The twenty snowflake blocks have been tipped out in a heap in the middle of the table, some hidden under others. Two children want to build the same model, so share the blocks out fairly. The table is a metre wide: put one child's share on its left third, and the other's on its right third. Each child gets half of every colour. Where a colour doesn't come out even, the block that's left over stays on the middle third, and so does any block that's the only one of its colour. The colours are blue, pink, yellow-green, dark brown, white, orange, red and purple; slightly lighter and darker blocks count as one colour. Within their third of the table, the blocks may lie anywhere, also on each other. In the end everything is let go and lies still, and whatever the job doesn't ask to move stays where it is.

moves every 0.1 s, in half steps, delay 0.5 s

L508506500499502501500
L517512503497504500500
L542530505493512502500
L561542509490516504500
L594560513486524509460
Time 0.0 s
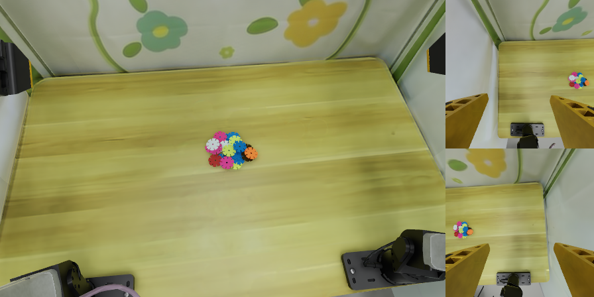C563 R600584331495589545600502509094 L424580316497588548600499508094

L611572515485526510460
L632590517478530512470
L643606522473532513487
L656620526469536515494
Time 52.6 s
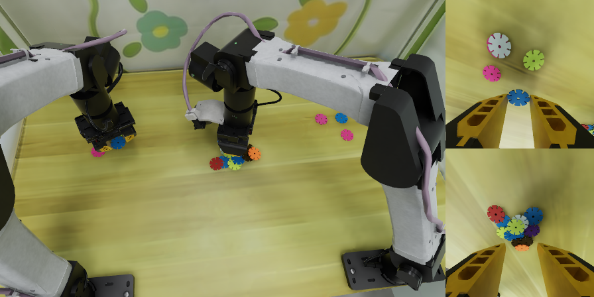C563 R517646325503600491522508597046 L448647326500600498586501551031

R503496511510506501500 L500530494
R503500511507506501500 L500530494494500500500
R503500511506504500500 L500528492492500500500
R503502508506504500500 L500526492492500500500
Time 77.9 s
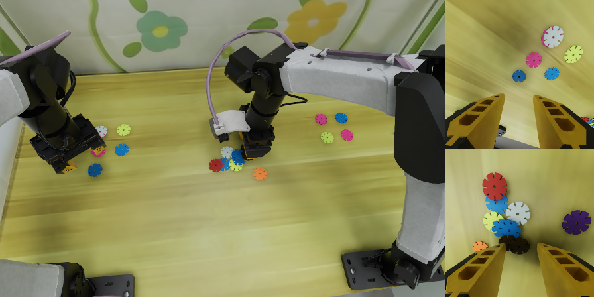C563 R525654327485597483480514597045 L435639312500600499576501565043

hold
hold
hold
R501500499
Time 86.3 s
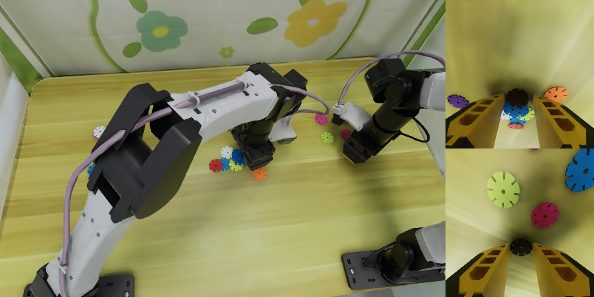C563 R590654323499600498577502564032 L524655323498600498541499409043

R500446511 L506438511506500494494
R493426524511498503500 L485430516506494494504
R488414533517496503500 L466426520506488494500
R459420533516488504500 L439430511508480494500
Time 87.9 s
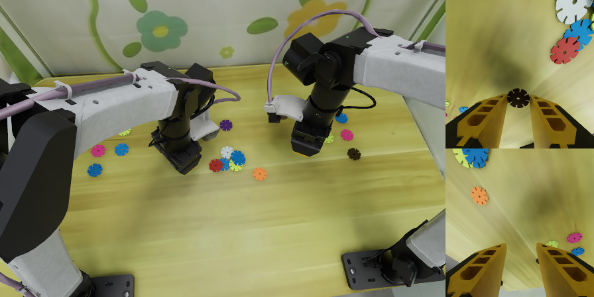C563 R547639323499599490531510594043 L476650315497600494575498434031

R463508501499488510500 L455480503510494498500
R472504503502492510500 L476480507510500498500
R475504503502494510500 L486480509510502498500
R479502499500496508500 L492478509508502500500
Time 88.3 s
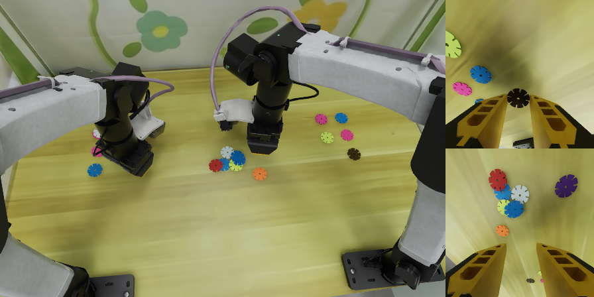C563 R528641323498599487508513599043 L455649313498600494589498454031

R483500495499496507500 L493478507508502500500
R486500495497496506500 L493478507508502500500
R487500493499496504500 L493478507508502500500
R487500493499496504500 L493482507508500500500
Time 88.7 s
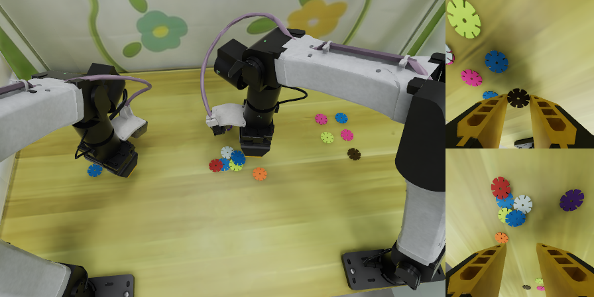C563 R526643324497599487504513599043 L450649312499600494590498457031

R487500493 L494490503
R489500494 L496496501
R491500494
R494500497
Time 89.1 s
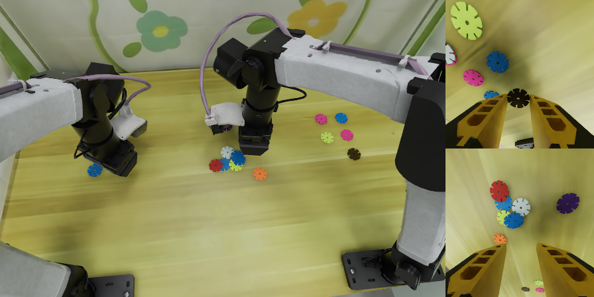C563 R525643324497599487504513599043 L450648313499600496590499456031

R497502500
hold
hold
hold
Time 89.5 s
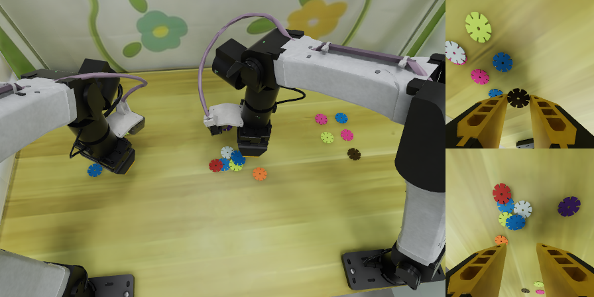C563 R524643324495599486502514599043 L449647313500600498590500456031

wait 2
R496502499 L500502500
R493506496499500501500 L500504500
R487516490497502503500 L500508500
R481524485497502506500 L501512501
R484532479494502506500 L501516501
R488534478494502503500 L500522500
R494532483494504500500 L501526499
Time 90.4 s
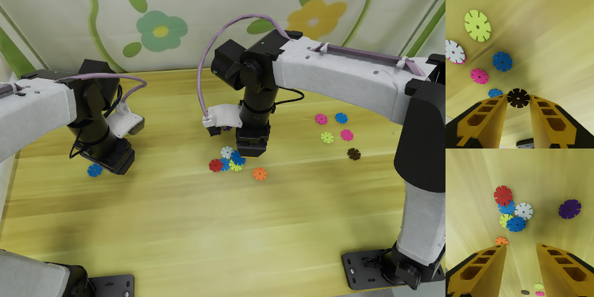C563 R523644323495599486502514599043 L449647313500600498590499456031

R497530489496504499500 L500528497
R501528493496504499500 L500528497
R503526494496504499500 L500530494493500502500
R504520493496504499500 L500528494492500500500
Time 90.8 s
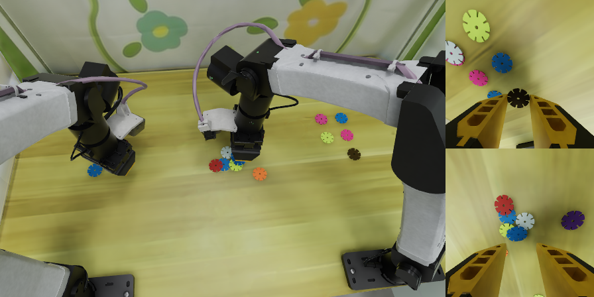C563 R520648322491599486500514599043 L449649313500600500590500456031

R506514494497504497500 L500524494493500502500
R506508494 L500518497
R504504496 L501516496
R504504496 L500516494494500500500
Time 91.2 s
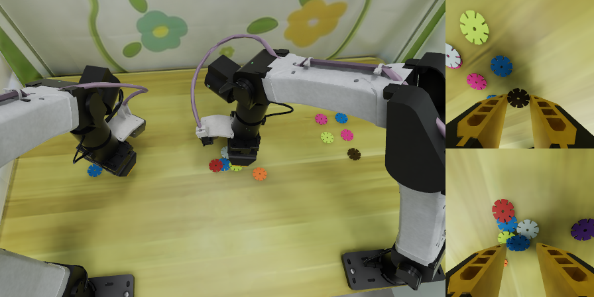C563 R519652321490598486500514599043 L449651314500600501590501456031

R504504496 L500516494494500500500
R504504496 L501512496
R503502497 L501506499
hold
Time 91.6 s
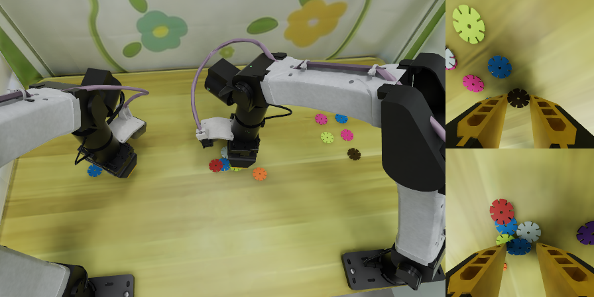C563 R519653321490598485500515599043 L449652314500600500590500456031

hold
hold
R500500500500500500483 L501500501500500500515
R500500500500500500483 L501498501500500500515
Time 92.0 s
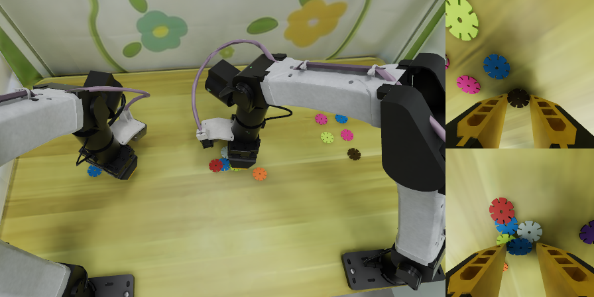C563 R519654321491598485501516599043 L449654313500600498590500456031

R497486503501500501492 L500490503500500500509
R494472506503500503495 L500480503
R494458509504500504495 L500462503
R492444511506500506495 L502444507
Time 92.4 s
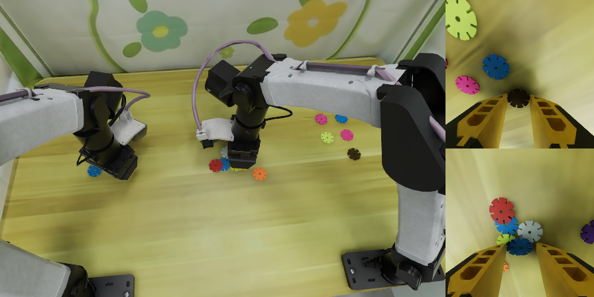C563 R519654321491598485502516599034 L449654313499600498590499456037

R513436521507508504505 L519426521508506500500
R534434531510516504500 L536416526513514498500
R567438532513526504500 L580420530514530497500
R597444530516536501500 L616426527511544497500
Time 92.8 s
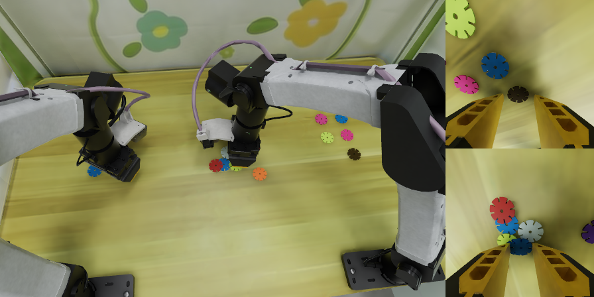C563 R520654320492598483502517599031 L449654311499600495590498456045

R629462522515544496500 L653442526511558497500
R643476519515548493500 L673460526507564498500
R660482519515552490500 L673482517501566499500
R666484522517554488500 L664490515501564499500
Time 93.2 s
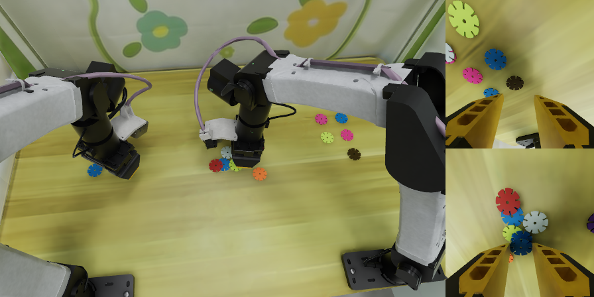C563 R524650319493598482507518598031 L453645312499600494587498451045

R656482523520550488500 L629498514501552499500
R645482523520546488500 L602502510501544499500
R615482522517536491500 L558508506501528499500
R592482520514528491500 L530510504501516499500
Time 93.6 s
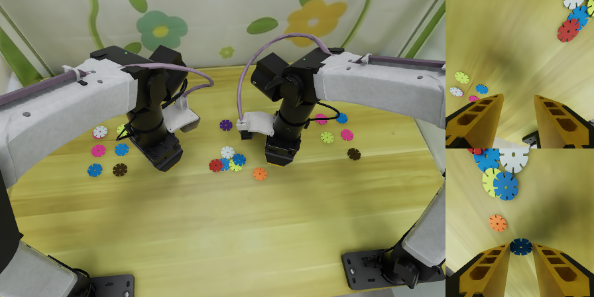C563 R547649319494599486531515594031 L481639315498600498564499423045

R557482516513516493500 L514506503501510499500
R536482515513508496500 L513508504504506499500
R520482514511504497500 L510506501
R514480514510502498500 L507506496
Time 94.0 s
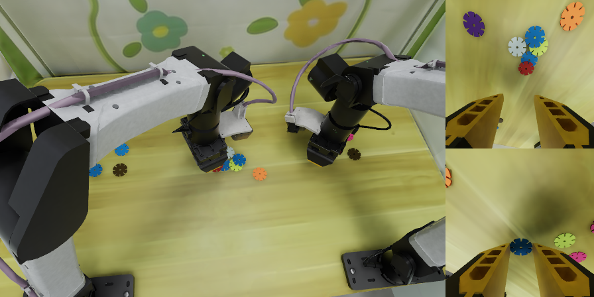C563 R570649320497600491556509582031 L499642317498600497544499410045

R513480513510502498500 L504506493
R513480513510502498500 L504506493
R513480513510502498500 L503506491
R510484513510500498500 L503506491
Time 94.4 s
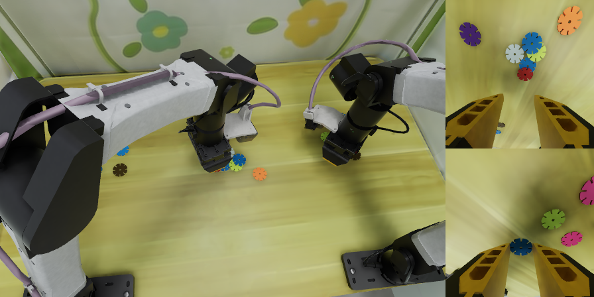C563 R575649320498600492561507579031 L500643318499600499542500409045

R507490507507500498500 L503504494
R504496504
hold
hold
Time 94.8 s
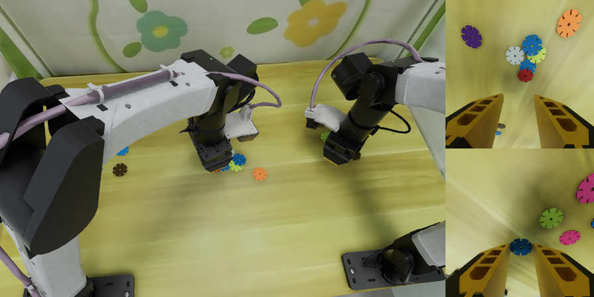C563 R576648321498600495562506578031 L500643318499600499542500409045

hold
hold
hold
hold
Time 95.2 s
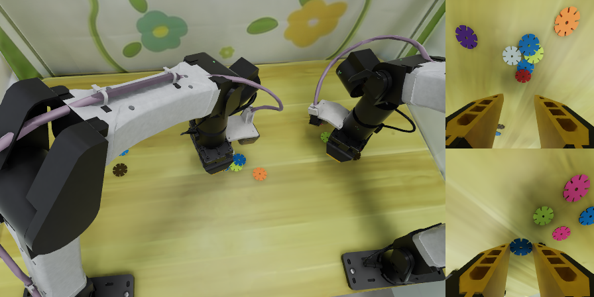C563 R576647322499600497562503578031 L501644317498600499541499409045

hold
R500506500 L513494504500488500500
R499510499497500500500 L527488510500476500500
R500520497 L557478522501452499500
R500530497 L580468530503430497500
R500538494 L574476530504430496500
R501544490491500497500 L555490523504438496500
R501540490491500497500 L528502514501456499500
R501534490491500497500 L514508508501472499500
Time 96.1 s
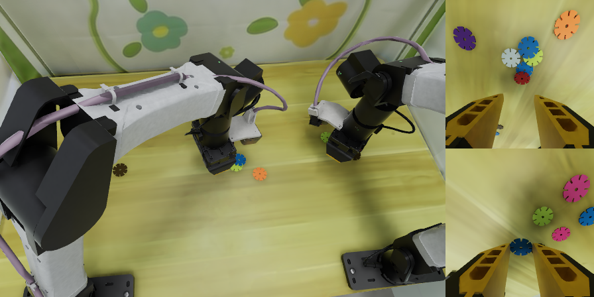C563 R576647322498600499562502579031 L504643317497600497547499412045

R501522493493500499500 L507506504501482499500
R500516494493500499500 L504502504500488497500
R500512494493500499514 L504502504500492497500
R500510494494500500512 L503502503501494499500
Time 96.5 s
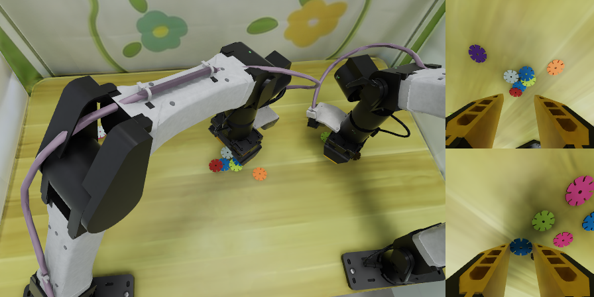C563 R576652323498600500562501579031 L514643321498600498569500427045

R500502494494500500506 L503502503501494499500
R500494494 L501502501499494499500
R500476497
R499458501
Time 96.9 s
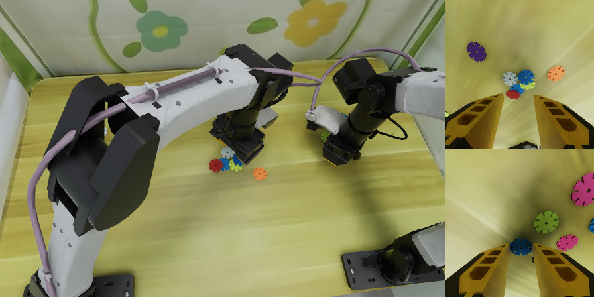C563 R576652323498600500562501579036 L514644321498600498572500431045

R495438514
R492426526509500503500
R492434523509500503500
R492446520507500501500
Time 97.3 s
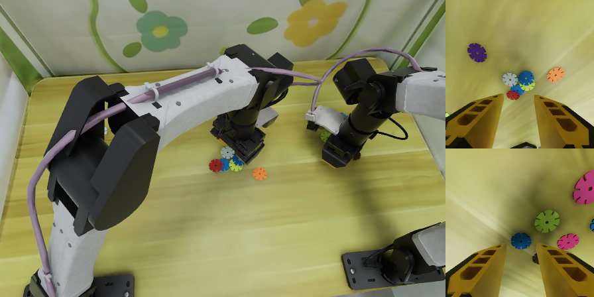C563 R577652321499600496562503578043 L514644321498600498573500432045

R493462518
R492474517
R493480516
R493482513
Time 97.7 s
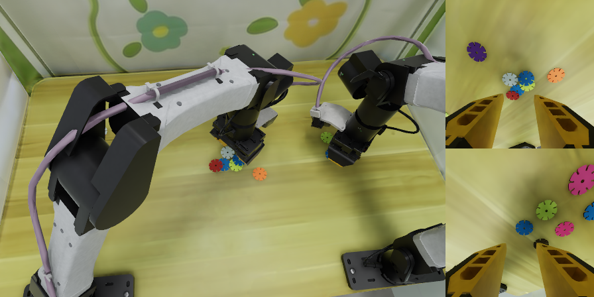C563 R577644320499600496562504578043 L514644321498600498574500433045

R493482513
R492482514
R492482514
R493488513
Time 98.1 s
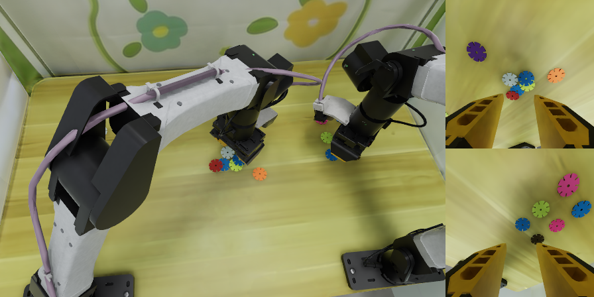C563 R577641321499600496562503578043 L514644321498600498574500433045

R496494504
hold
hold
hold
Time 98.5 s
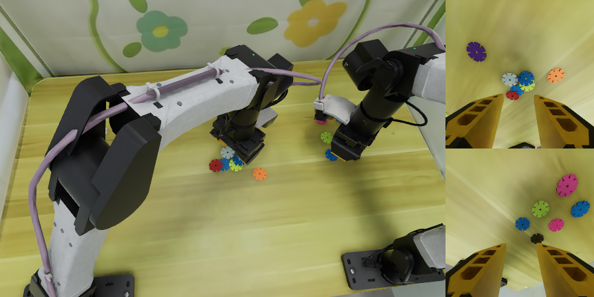C563 R577640322499600497562503578043 L514644321498600498574500433045

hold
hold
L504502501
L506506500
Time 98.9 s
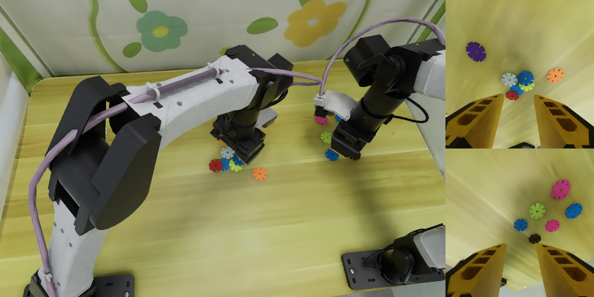C563 R577639323499600498562502578043 L515644321498600498574500433045

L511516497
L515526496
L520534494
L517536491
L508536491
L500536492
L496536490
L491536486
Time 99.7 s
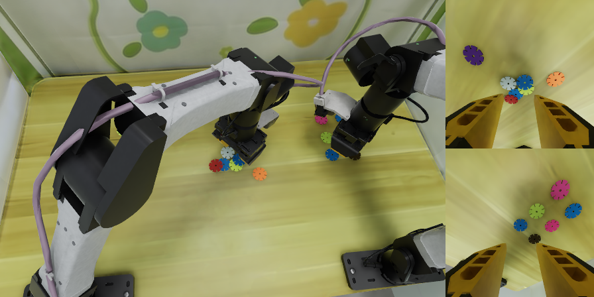C563 R577639323499600498562502578043 L517647322499600499574500432045

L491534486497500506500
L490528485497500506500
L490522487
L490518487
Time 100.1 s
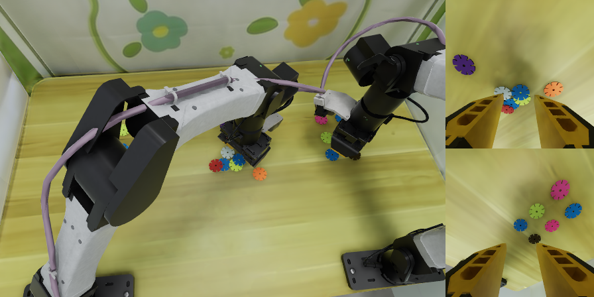C563 R577639323499600498562502578043 L519650322500600500574500433045

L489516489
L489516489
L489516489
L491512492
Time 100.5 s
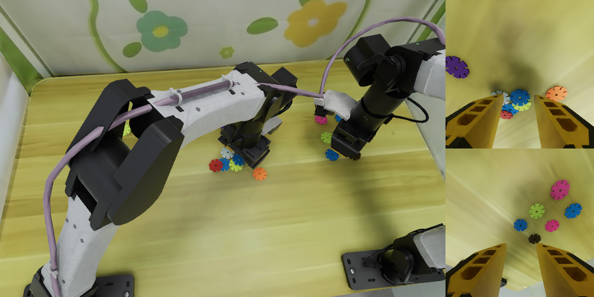C563 R577639323499600498562502578043 L519653322500600500574500433045

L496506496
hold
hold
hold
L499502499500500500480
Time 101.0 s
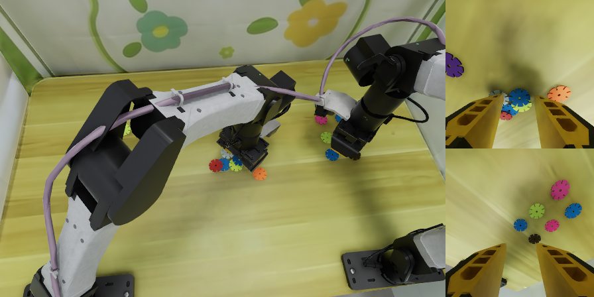C563 R577639323499600498562502578043 L518654321498600498574500433045

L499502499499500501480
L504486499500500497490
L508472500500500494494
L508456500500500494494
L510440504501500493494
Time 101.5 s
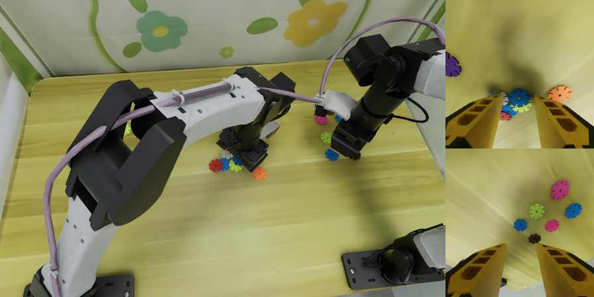C563 R577639323499600498562502578043 L518655321497600500574502433036

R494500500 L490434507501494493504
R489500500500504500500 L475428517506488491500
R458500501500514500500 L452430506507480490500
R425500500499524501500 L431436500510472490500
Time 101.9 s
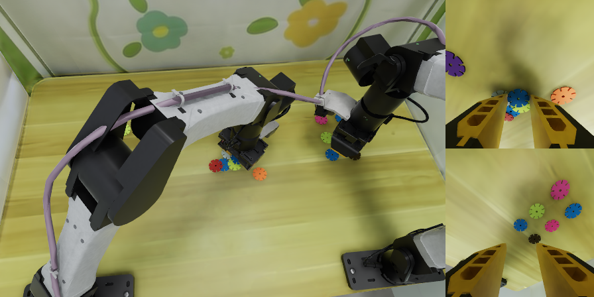C563 R577639323499600498562502578043 L517655321496600499574502433031

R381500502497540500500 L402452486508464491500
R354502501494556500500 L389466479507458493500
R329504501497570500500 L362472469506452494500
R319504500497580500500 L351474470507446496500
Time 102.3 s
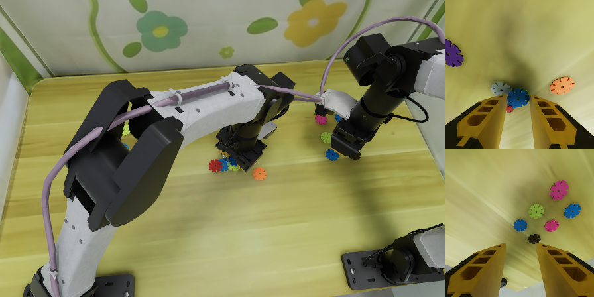C563 R575638323499600499564501577043 L513651319495600496576501435031

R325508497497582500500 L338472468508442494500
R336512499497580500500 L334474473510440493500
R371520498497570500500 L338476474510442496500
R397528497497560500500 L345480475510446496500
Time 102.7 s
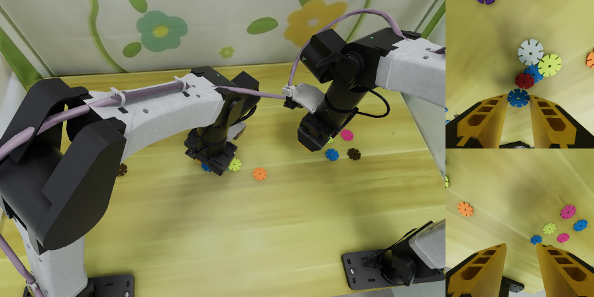C563 R552636324499600500576501565043 L494650313495600495587502451031

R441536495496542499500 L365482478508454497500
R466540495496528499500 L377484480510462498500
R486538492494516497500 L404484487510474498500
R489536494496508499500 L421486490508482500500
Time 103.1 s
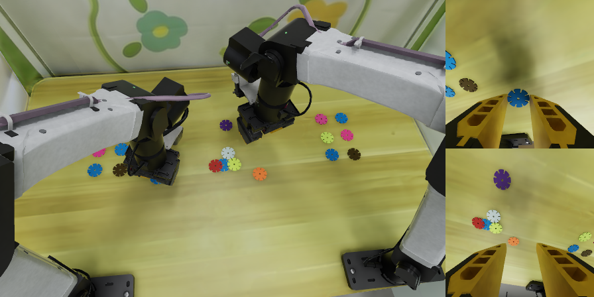C563 R522636325498600501593502537043 L465649305497600494598502482031

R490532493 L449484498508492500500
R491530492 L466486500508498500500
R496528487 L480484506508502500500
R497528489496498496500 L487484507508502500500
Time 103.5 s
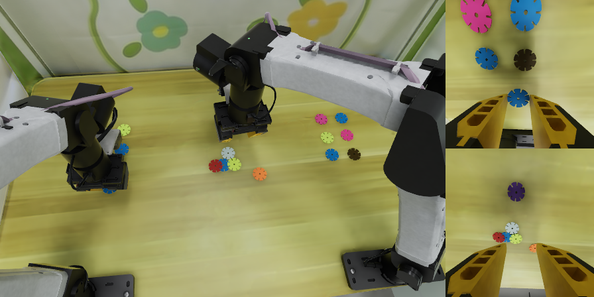C563 R515640325499600500598501520043 L444649300499600494599501511031

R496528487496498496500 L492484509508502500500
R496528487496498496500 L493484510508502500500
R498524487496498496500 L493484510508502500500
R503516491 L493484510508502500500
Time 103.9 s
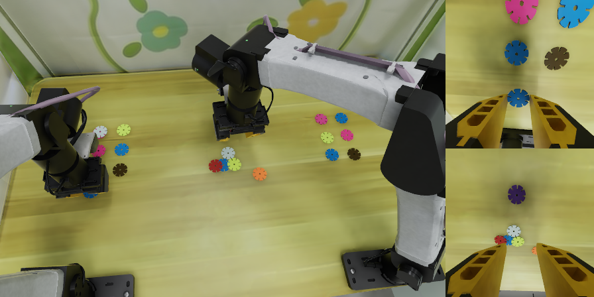C563 R514640326498600501598502518043 L438649298500600494599501517031

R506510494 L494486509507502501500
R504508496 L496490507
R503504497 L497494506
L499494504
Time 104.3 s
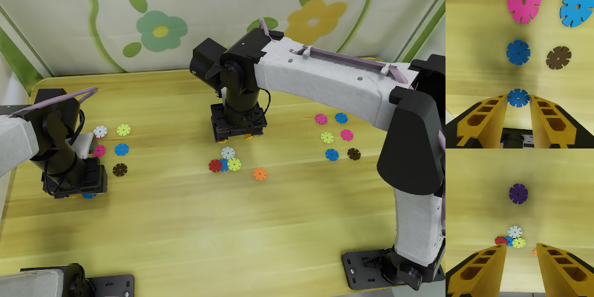C563 R513642325498600500598501519043 L437648298500600495599501516031

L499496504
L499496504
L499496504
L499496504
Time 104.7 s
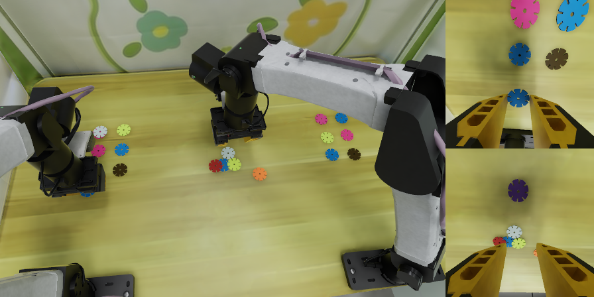C563 R514644324499600499598501519043 L437647299500600497599500515031

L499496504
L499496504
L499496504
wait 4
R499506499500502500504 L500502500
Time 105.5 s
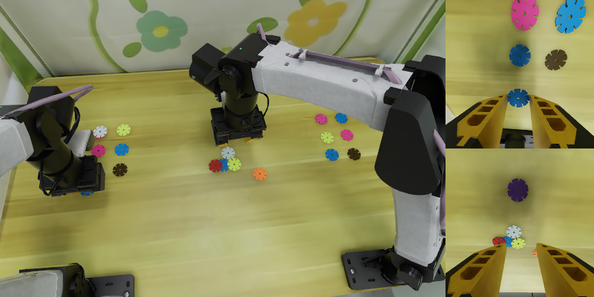C563 R514644324499600499598501519043 L437647299500600498599500515031

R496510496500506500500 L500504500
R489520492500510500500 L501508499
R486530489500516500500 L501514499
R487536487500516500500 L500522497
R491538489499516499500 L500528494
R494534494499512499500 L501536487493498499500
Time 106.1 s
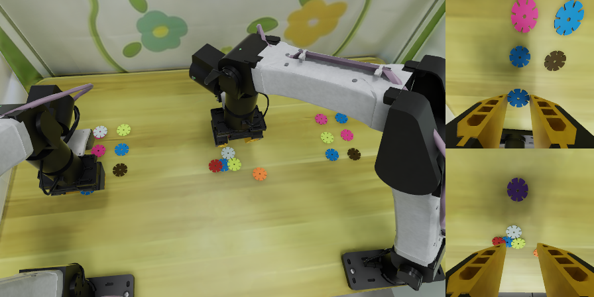C563 R514644324500600499598501518046 L437647299500600498599500515031

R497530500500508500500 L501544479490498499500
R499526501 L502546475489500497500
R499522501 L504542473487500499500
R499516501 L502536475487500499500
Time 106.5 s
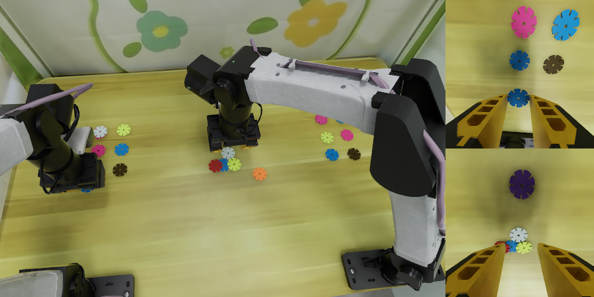C563 R511650322499600499599501512046 L436647302500600502599500515031

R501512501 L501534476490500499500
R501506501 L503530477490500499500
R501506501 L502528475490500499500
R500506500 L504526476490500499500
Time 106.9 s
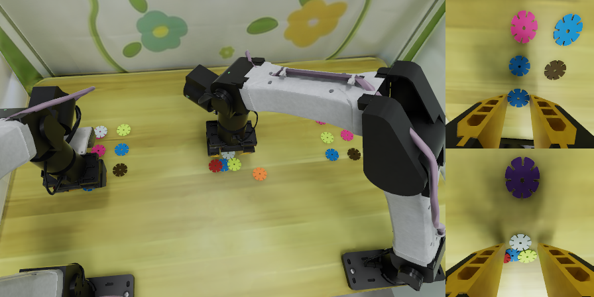C563 R511654322499600499600501509046 L436649302500600503599500515031

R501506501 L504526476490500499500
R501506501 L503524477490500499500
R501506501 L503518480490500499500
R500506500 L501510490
